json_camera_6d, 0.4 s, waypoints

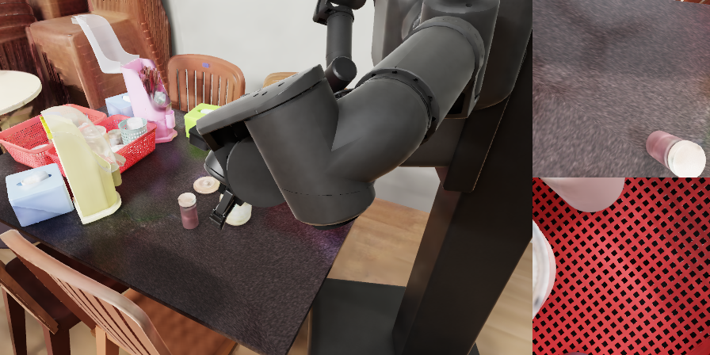R 226 -37 1204, 0 82 58, -38 -53 76, 96. L -77 75 803, -30 68 67, 47 -50 73, 96. Camera 700, 0 -82 -57
{"right": {"position": [0.226, -0.037, 1.204], "rotation": [-0.927, 0.218, -0.306, -0.376, -0.532, 0.759], "gripper": 0.096}, "left": {"position": [-0.077, 0.075, 0.803], "rotation": [-0.831, -0.531, 0.165, 0.466, -0.503, 0.728], "gripper": 0.096}}

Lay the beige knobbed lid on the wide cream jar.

{"right": {"position": [0.226, -0.037, 1.204], "rotation": [-0.927, 0.218, -0.306, -0.375, -0.533, 0.758], "gripper": 0.097}, "left": {"position": [-0.077, 0.075, 0.795], "rotation": [-0.830, -0.533, 0.165, 0.468, -0.505, 0.725], "gripper": 0.096}}
